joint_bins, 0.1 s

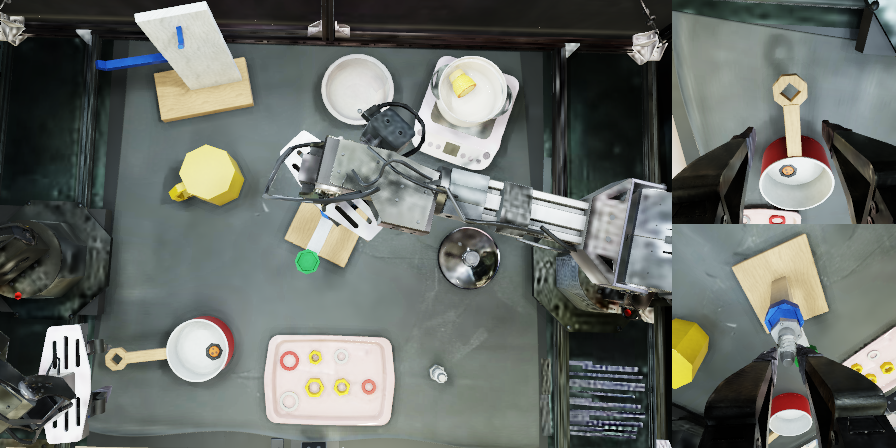R joints -12 20 -21 0 91 123, 91 -17 202, 0 -1 -100, -70 -72 1, 14. L joints -48 -21 46 -3 64 126, -168 330 111, -4 6 -100, 99 10 -3, 53. Camera 3 -17 860, 9 -1 -100, 3 -100 1

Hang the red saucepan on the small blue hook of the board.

128 128 128 128 128 128 0 127 127 128 129 128 127 198
